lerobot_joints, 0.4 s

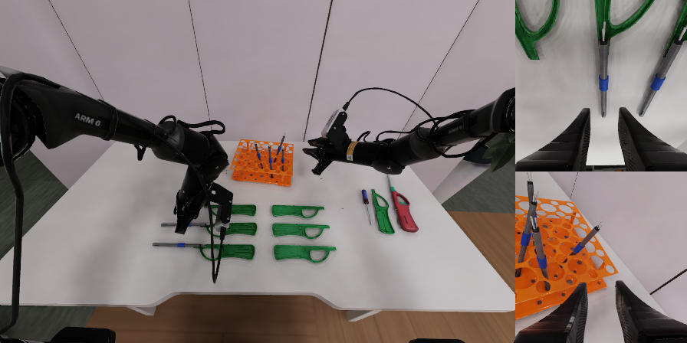R joints 1 121 -63 -58 -42 5, 499 -154 120, 68 60 -41, 73 -53 43, 25. L joints -36 117 -67 24 63 39, 284 192 57, -1 44 -90, -100 -1 1, 23. Camera 22 2 479, 71 1 -70, 2 -100 1
{"right_j1.pos": 1.4, "right_j2.pos": 120.7, "right_j3.pos": -63.1, "right_j4.pos": -58.1, "right_j5.pos": -41.9, "right_j6.pos": 5.3, "right_grip.pos": 25, "left_j1.pos": -36.2, "left_j2.pos": 116.8, "left_j3.pos": -67.5, "left_j4.pos": 24.3, "left_j5.pos": 62.7, "left_j6.pos": 39.2, "left_grip.pos": 23}

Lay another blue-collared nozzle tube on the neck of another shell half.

{"right_j1.pos": -0.9, "right_j2.pos": 131.1, "right_j3.pos": -72.7, "right_j4.pos": -81.0, "right_j5.pos": -59.4, "right_j6.pos": 22.8, "right_grip.pos": 24, "left_j1.pos": -36.2, "left_j2.pos": 116.8, "left_j3.pos": -67.5, "left_j4.pos": 24.3, "left_j5.pos": 62.7, "left_j6.pos": 39.2, "left_grip.pos": 24}
